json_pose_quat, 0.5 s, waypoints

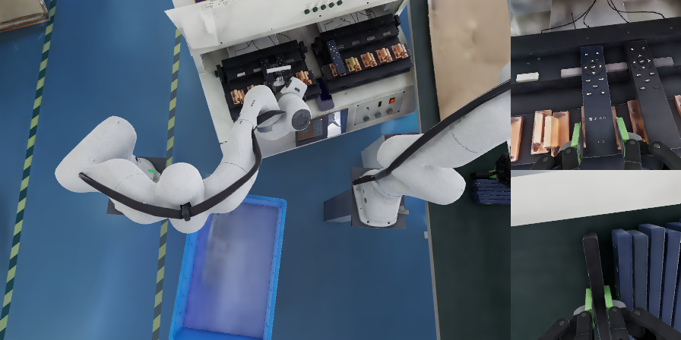R 71 -927 28, 0 0 -100, -100 -4 0, 15. L 371 -43 74, 66 25 -71, 35 -94 0, 44. Camera -217 3 1258, 20 0 -98, 5 -100 1
{"right": {"position": [0.071, -0.927, 0.028], "rotation": [0.001, -0.720, 0.694, 0.003], "gripper": 0.015}, "left": {"position": [0.371, -0.043, 0.074], "rotation": [0.067, -0.910, -0.167, -0.374], "gripper": 0.044}}

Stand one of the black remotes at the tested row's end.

{"right": {"position": [0.070, -0.927, 0.029], "rotation": [0.000, -0.720, 0.694, 0.002], "gripper": 0.028}, "left": {"position": [0.371, -0.043, 0.073], "rotation": [0.068, -0.909, -0.167, -0.375], "gripper": 0.015}}
